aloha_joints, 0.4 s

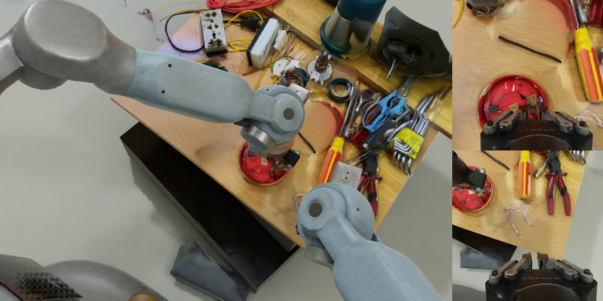R joints 32 34 -88 111 133 -35 51, 422 -229 133, 17 0 -98, 25 -97 5, 11. L joints -17 -90 84 -55 -158 23 -52, 532 -80 18, 11 -6 -99, -1 -100 6, 16. Camera 154 -204 1098, 30 20 -93, 56 -83 0
[-0.303, -1.577, 1.468, -0.957, -2.763, 0.403, -0.912, 0.15, 0.558, 0.591, -1.530, 1.940, 2.321, -0.618, 0.895, 0.11]

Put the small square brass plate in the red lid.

[-0.312, -1.570, 1.461, -0.973, -2.770, 0.402, -0.922, 0.29, 0.558, 0.591, -1.530, 1.940, 2.321, -0.618, 0.895, 0.10]
